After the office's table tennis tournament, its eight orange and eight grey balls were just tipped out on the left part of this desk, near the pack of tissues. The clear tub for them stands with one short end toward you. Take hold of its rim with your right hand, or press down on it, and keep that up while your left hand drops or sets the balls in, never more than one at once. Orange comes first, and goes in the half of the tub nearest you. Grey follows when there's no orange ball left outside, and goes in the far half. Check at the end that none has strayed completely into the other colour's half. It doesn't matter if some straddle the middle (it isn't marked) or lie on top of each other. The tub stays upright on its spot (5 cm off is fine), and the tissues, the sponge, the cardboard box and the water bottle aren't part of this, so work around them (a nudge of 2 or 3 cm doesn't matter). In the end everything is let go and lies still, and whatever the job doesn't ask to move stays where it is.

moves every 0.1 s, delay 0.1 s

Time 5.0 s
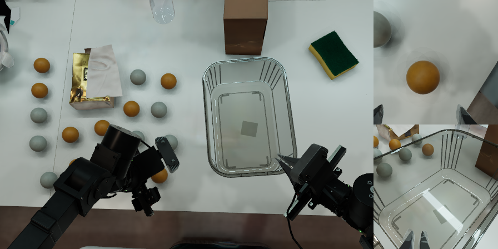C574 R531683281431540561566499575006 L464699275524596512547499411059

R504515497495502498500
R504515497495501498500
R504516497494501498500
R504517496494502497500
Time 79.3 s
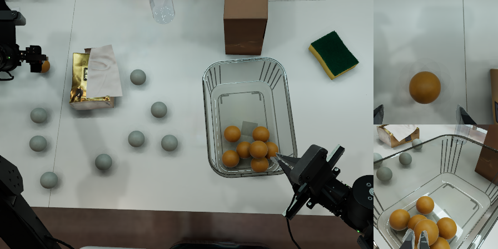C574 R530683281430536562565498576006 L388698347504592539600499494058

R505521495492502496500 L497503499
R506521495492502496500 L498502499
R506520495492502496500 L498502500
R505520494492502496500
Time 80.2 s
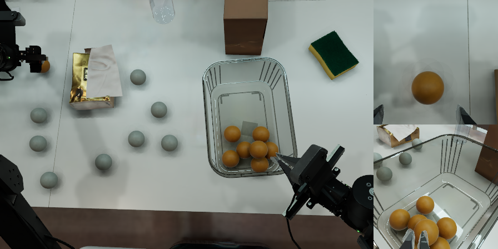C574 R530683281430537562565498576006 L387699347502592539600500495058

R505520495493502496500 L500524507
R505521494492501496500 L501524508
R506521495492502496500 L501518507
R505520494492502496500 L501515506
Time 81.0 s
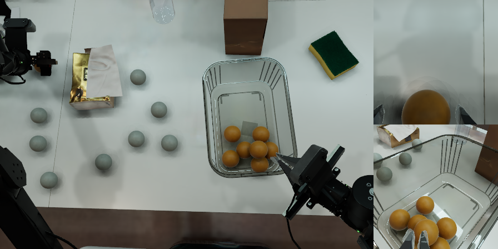C574 R530683281430536562565498576006 L387711350502592539600499496051

R505520494493501496500 L501502501500500500481
R505520495493502496500 L502501501500500500493
R505520494493502496500 L501501501500500500493
R506521495493502496500 L501501500500501500493
R506521495492502496500
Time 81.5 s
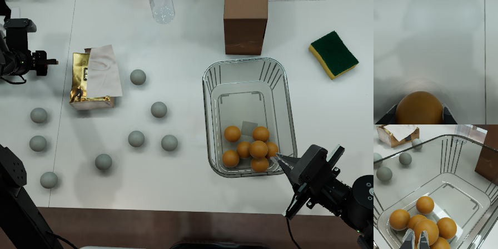C574 R530683281430536562565498576006 L387711350502592539600500496033

R505521495492502496500
R505520494492501496500
R505520494492502496500
R505520494493502496500
R506520495493502496500
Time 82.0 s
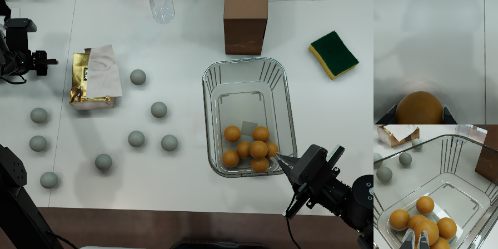C574 R530683281430536562565498576006 L387711350502592539600500496033

R506520495492502496500
R505520495492502496500
R505520494493501496500 L504491496499502500490
R506520494493502496500 L507481492498504499490
R505520494493501496500 L521468484496508499490
R505521494493501496500 L532456481497512500490
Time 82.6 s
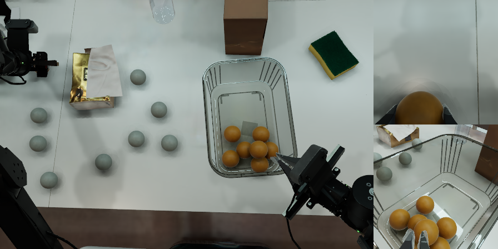C574 R530683281430537562566498576006 L389709348504593536600498493033

R505521494493501496500 L546456479496514500490
R505520494492501496500 L555463476495515499490
R505521494492501496500 L558471474494515498490
R505520494493502496500 L559473475494515498490
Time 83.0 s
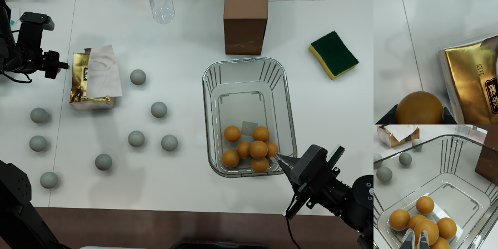C574 R530683281430536561565498576006 L407694341511595530597497475033

R505520494493502496500 L558475476495514498490
R506520495493502496500 L560477475495514498490
R506521495492502496500 L561479476496514498490
R505521495492502496500 L560481476496514498490
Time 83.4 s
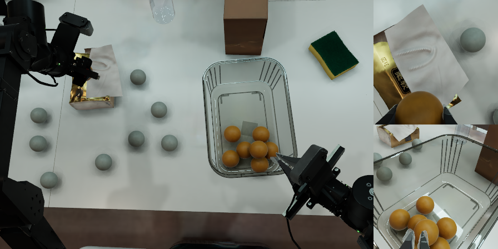C574 R530683281430536562565498576006 L431685332519596521590492456033

R505521494492502496500 L560483477496513497490
R506520494492502496500 L561483477497513497490
R506520495492502496500 L562483478497512496490
R505520495493502496500 L561483478498512496490
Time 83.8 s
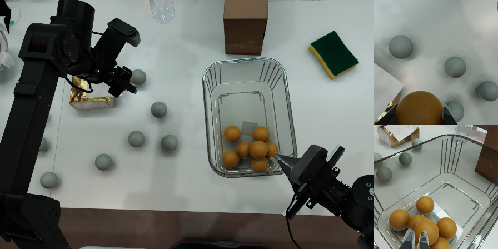C574 R530683281430537561565498576006 L455680323525596513579487440033

R505520495493501497500 L561486478498512496490
R506521495493502496500 L561490479497512496490
R505520494493502496500 L562493480497512496490
R505520494492502496500 L562496479497512496490
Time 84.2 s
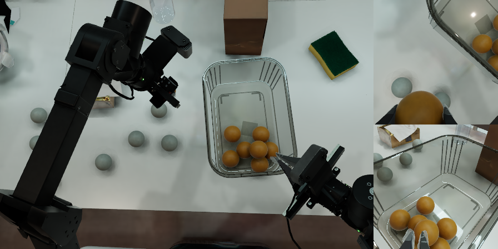C574 R530683281430536561565498576006 L480676315532595506566482427033

R506520495492502496500 L562501479497512496490
R506520495492502496500 L562504479497513495490
R505520495493502496500 L559513480498513495490
R505520494493502496500 L557520481499514495490
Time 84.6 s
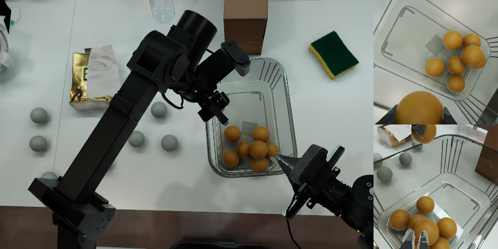C574 R530683281430536561565498576006 L505677307538593496550476417033

R506521495493502496500 L550527486500513494490
R506521495492502496500 L543531488500513493490
R505520495492502496500 L532530492501511494490
R505521494492502496500 L525529495501510495490
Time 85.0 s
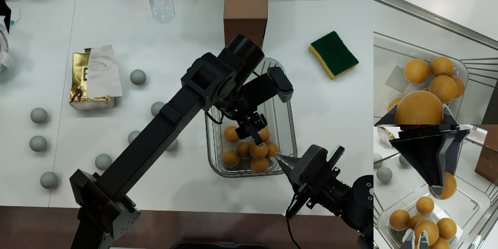C574 R530683281430536561565498576006 L523689300542590488533472410033

R506520495493502496500 L519523497501508496490
R506521495493502496500 L516520496501507496490
R505521494492502496500 L511516497501506496490
R505520494492502496500 L509513498501505496490
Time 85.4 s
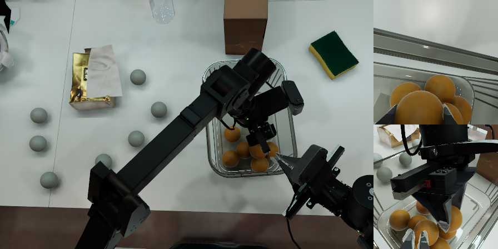C574 R530683281430536562565498576006 L529699298544588484523471407033

R506520495492502496500 L507510499500504497490
R506519495493502496500 L507509498500503498490
R505520495493502496500 L504504498500502499514
R505520495493502496500 L502500499500501499514
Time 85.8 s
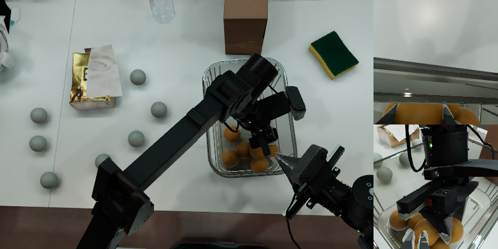C574 R530683281430536561565498576006 L532703297546587482518471406035

R506521495492502496500 L500499500500500500509
R506521495492502496500
R505521494492502496500
R505520494493502496500
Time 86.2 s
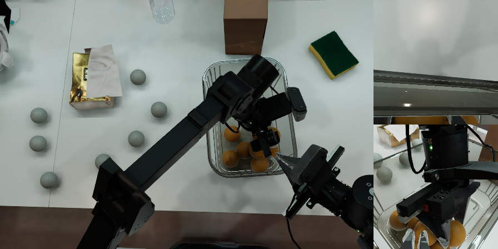C574 R530683281430536561565498576006 L532704297546587482518471406045

R506520495493502496500
R506520495492502496500
R505520495492502496500
R505520494492502496500
R506520494493502496500
R506520495493502496500
R505520495493502496500
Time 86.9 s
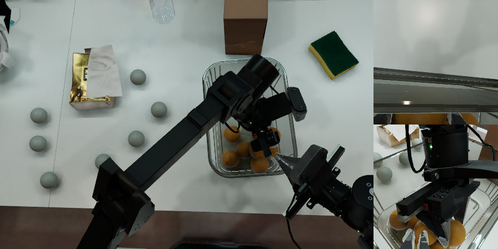C574 R530683281430537561565498576006 L532703297546587482518471406045

R505520495493502496500
R506521495493502496500
R506520495493502496500 L494492502501501500500
R505520495492502496500 L488483504503501501500
R505521494492502496500 L478468506505501503500
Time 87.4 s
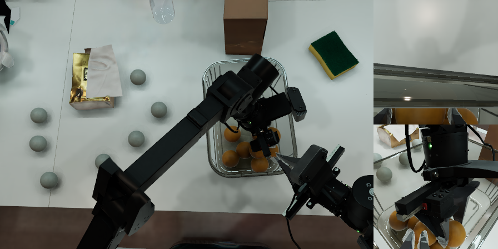C574 R530683281430536562565498576006 L531703297545587481517471406045

R506520495492502496500 L470455509508501504500
R506521495492502496500 L461450507509501504513
R505520494493502496500 L455452503508501505513
R505520494493501496500 L448460498507502506507
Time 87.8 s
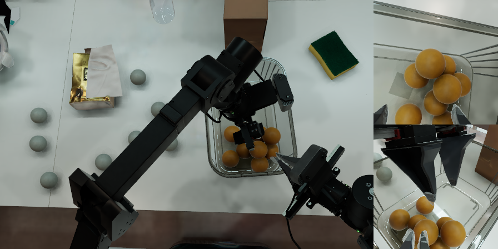C574 R530683281430536562565498576006 L520687300543590489518479404054

R506521495492502496500 L443468494507502507500
R505520494492502496500 L438483493506501506500
R505520494492501496500 L436494493506501506500
R506520495493502496500 L439510495506501506500
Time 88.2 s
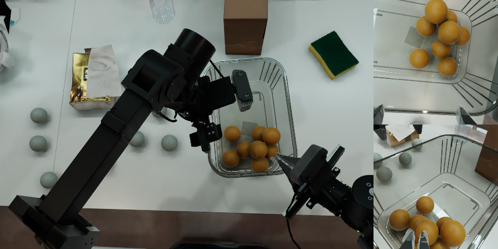C574 R530683281430537562565498576006 L497676298536593495519487403058

R505520494493501497500 L442520496506502505500
R505520494493502496500 L454531498506502505500
R505521494492502496500 L465537500506501504500
R506521495492502496500 L480536502506502503500
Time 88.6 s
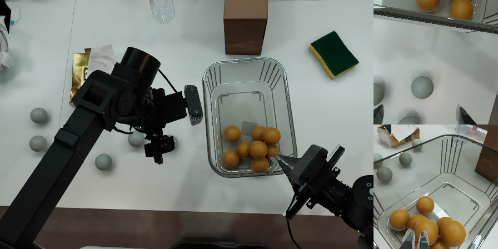C574 R530683281430536562565498576006 L476685296530595499520493402058

R506520495492502496500 L488531503505501503500
R505521494492502496500 L494523504505501502500
R505520494493502496500 L496519503504500502500
R505520495493502496500 L497510503503500501500
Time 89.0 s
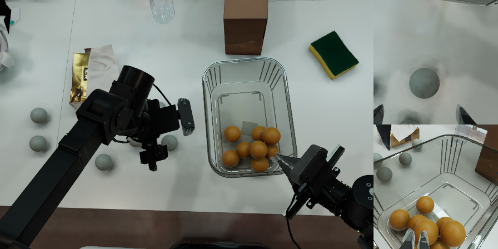C574 R530683281430536562565498576006 L472697295527596502519497402058

R506521495492502496500 L498503502
R506521495492502496500 L499500502
R505521494492502496500
R505520494492501496500
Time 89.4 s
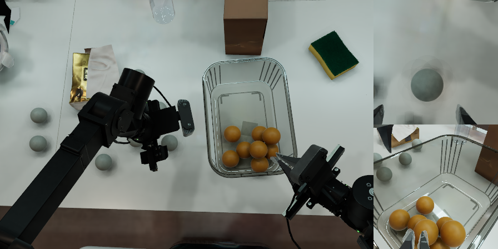C574 R530683281430536562565498576006 L472698296527596504519498402058

R506520495492502496500
R505520495493501497500
R505520494493501497500
R505520494493502496500
R505520494492502496500
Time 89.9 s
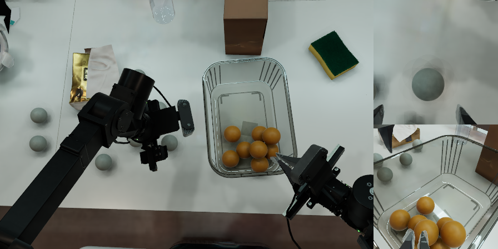C574 R530683281430536561565498576006 L472698296527596504519499402058

R506520495492502496500
R506520495492502496500 L502509500
R505520495493502496500 L504519500
R505520495493502496500 L505524501
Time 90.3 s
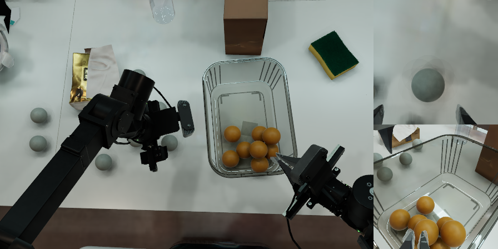C574 R530683281430536561565498576006 L472700296527596505519499402058

R505520495493502496500 L506525502
R506520495493502496500 L505520502
R506520495493502496500 L504516502
R505520495492502496500 L503512501
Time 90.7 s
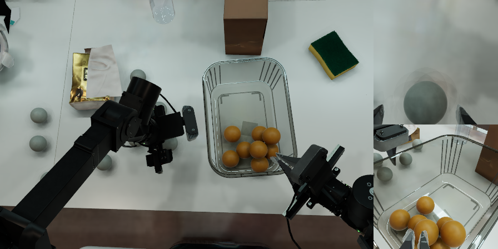C574 R530683281430536561565498576006 L473708296527596505518500402058

R505520494492502496500 L502511501
R506520495493502496500 L502507500499500501467
R506520495493502496500 L501504500499500501467
R505520495493502496500 L501502499499500500481
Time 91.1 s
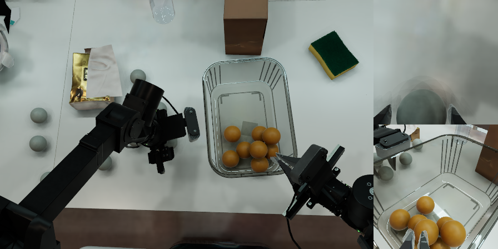C574 R530683281430536561565498576006 L474711297526596505518500402039

R505521494493502496500 L501501500499499500492
R506521495493502496500 L501501500499499500492
R506521495492502496500 L501501499499500500492
R506520495492502496500
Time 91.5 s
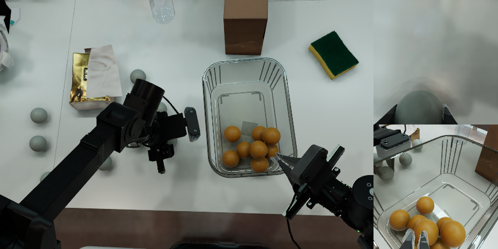C574 R530683281430536561565498576006 L474711297526596505519500402033

R505520494492502496500
R505520494493502496500
R505520495493502496500
R506520495492502496500
R506521495492502496500
R505520495493502496500
R505520494493502496500
R506520495492502496500
R506521495492502496500
R505520495492502496500 L501489501502500500490
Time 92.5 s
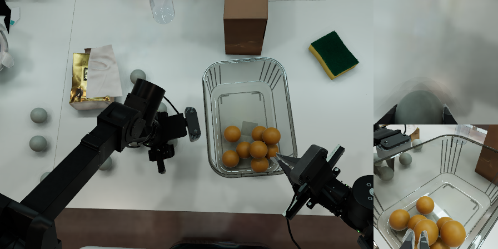C574 R530683281430536561565498576006 L474711297526596504518499402033

R505520494493502496500 L502478501504501500490
R505520494493502496500 L506458505507502499490
R506521495492502496500 L509444510510503499490
R506521495492502496500 L516438513512504500490
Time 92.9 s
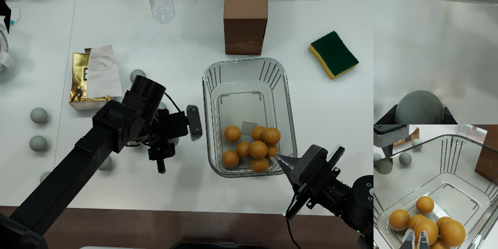C574 R530683281430536562565498576006 L476701297528596508516503401033

R505520495492502496500 L520438515512504501490
R505520494492501496500 L530446520512503501490
R505520495493502496500 L536454525512503502490
R505520494493501496500 L545473529512502502490
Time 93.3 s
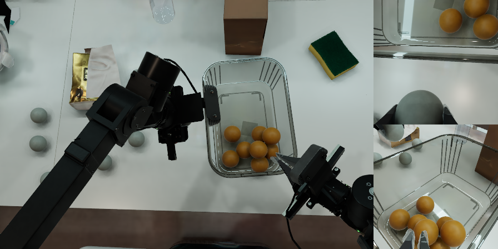C574 R530683281430537561565498576006 L487679304530593521509519402033

R506520495493502496500 L550485532513502502490
R505520494493502496500 L548509533515502502490
R505520494493501496500 L545525534516502502490
R506520495493502496500 L534536532516501501490
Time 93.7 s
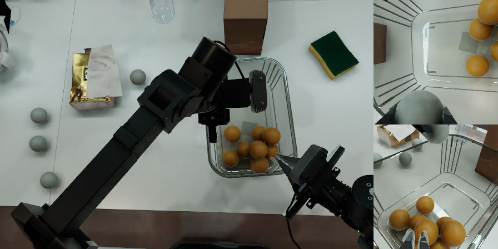C574 R530683281430536562565498576006 L507678313529590532503533406033

R505520495493502496500 L526540529516501501490
R505520494492501496500 L517534525514501500490
R505520495492502496500 L513528522513501499490
R505520494493501496500 L509520517511501499490
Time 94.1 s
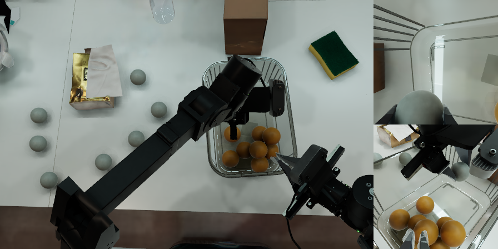C574 R530683281430537561565498576006 L516696320528586543500545411033

R505520494493502496500 L507516515509500499490
R505520494493502496500 L505512513508500499490
R506521495493502496500 L504510512507500500490
R506521495493502496500 L503507510507500500490
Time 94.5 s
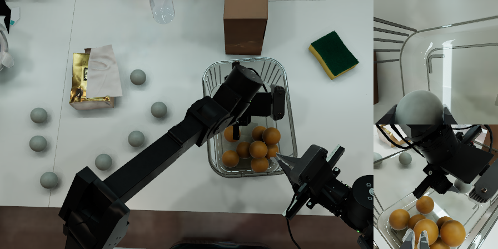C574 R530683281430537562565498576006 L518705323529583548498551414033

R505520495492502496500 L502506509506499499490
R505520494492501496500 L501501508505499499514
R505520495492502496500 L501496507504499499514
R505520494493501496500 L500494506503499499509
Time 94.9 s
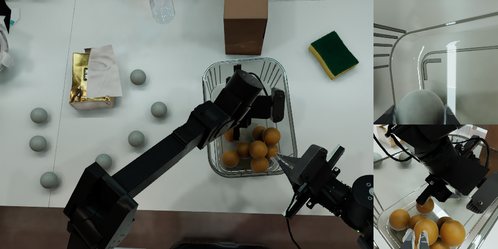C574 R530683281430537562565498576006 L519709324529581550497553415041

R505520495493502497500 L500494506503499500500
R505520494493501496500 L500494506503499500500
R505520494492501496500 L500494506503499499500
R505520494492501496500 L500495505
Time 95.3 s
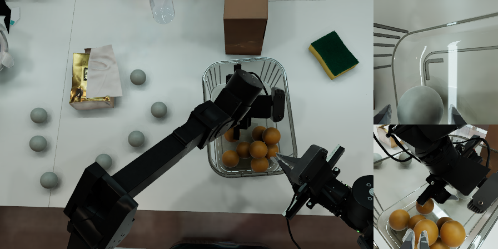C574 R530683281430536562565498576006 L519709325529581551497554416046

R505520494493501496500 L500496503
R505520494493502496500 L500497501
R505520494493502496500 L499498501
R506520495493502496500 L499498501
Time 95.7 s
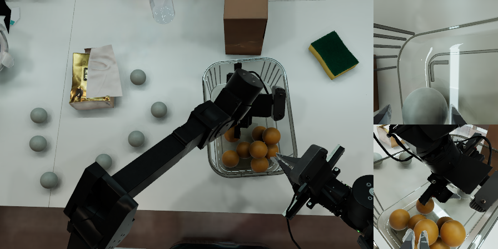C574 R530683281430537561565498576006 L519708326529580552498555417046

R506520495492502496500
R505520495492502496500
R505520495493501496500
R505521495493502496500
R505520494493502496500
R506520495493502496500
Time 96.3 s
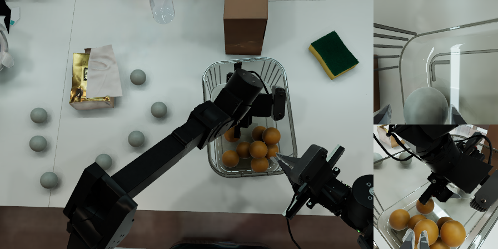C574 R530683281430536561565498576006 L519708326530580553498556417046

R506521495492502496500 L498490497498497499500
R505520494492502496500 L497479494495495497500
R505520494492502496500 L492461489491491494500
R506520495493502496500 L488450484487488492500
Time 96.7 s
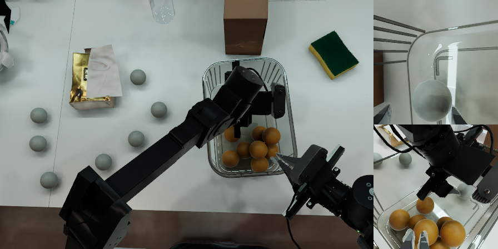C574 R530683281430536562565498576006 L518702324529581551502553415046

R506520495493502496500 L479446483483485491512
R505520495493502496500 L472448482481484492512
R505521495493502496500 L456461485480483493507
R506521495492502496500 L447471487480483494500
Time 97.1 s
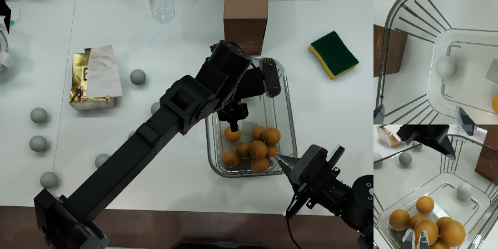C574 R530683281430536562565498576006 L510680321530586542524536410057

R506520495492502496500 L438488491482483496500
R505520494492502496500 L436499491483485497500
R505520494493501496500 L438515491484486498500
R506520495493502496500 L441525491485486499500
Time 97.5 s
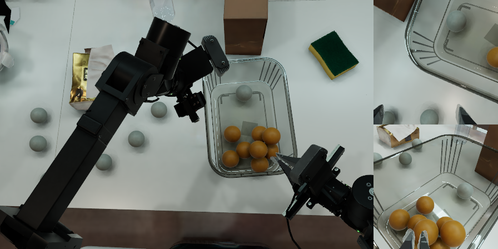C574 R530683281430537562565498576006 L485674319526591531545516412058

R505520494493502496500 L454536491487488500500
R505520494493501496500 L465540492489489500500
R506521495492502496500 L481538495492492499500
R505521495492501496500 L490533497494494499500
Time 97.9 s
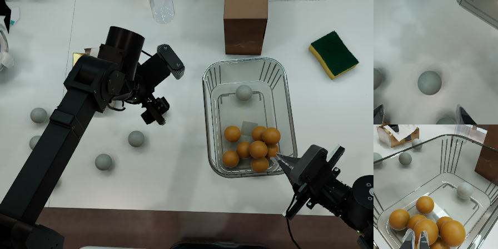C574 R530683281430536562565498576006 L467688317521596520559504419058

R505521494492501496500 L497527499496495499500
R505520494493502496500 L499525498496496499500
R505520494493502496500 L500516498497498499500
R506520495493502496500 L501508499
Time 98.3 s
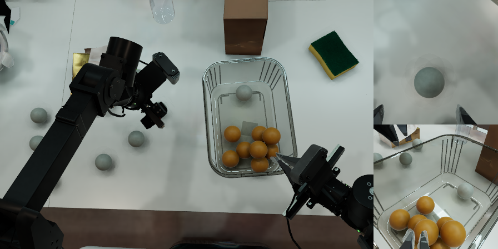C574 R530683281430536561565498576006 L465697317520596518563501422058

R506520495493502496500 L502504499
R505520495493502496500 L502504498
R505521495492502496500 L502504498
R506521495492502496500 L502504498
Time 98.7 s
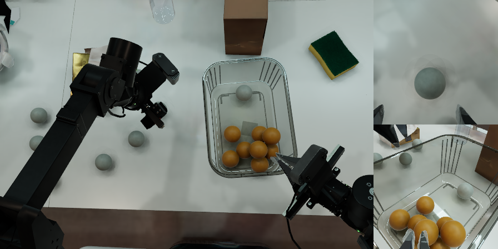C574 R530683281430536561565498576006 L465697317520596518563501423058

R506520495492502496500 L501502498
R505520494493502496500
R505520494493502496500
R506520495493502496500
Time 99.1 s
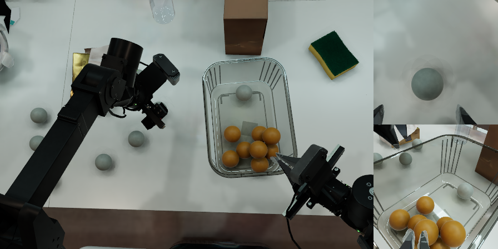C574 R530683281430536561565498576006 L465698316520597516563500423058

R506520495492502496500
R505520495492502496500
R505520494492502496500 L502510501
R506520495493502496500 L503520503499500500500
R506520495493502496500 L503526504
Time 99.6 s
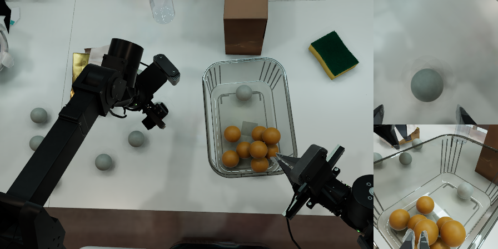C574 R530683281430537561565498576006 L465700316520597516564499423058

R505521495493502496500 L503525504
R505521494493502496500 L504520503
R506520495493502496500 L503516503
R506520495492502496500 L502512502
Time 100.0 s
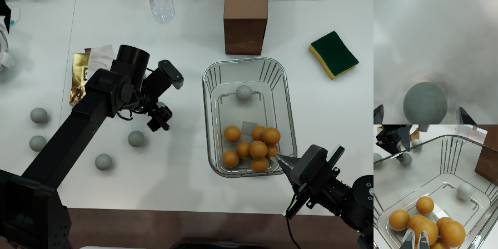C574 R530683281430536562565498576006 L466709317520597515564499423058

R506521494492502496500 L502509502
R505520494492502496500 L501505501500500499467
R505520494493501496500 L501503500500500499467
R505520495493502496500 L501502499500500500481
